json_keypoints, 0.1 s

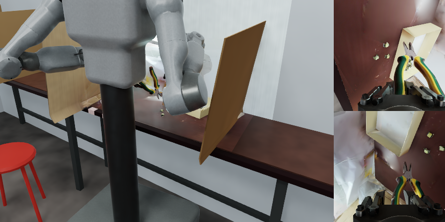R 300 -60 216, 51 63 -58, -77 3 -64, 39. L 251 42 159, 46 -69 -55, 77 0 64, 21. Camera -869 -678 604, 81 43 -40, 47 -89 0
{"right": {"points": [238.4, -135.3, 286.3, 322.1, -60.4, 234.9, 277.1, -58.8, 197.3]}, "left": {"points": [195.1, 125.5, 225.6, 266.4, 42.5, 172.2, 234.8, 42.4, 145.9]}}

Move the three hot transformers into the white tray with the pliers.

{"right": {"points": [247.2, -118.4, 290.8, 326.3, -43.4, 233.1, 278.0, -37.5, 202.9]}, "left": {"points": [199.1, 124.7, 228.5, 258.3, 39.3, 167.6, 241.6, 38.1, 156.5]}}
